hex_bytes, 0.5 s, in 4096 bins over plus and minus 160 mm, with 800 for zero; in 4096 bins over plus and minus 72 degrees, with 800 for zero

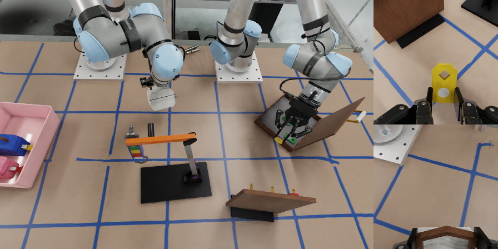R -80 637 562, -18 85 50, 94 0 34, 71. L 399 680 351, -35 81 -48, -72 10 69, 29. Camera 838, 5 86 50, 100 -6 0

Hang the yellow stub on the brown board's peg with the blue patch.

4A14A056C5F17E3B19A5DB417BD9E199FA11696FEF
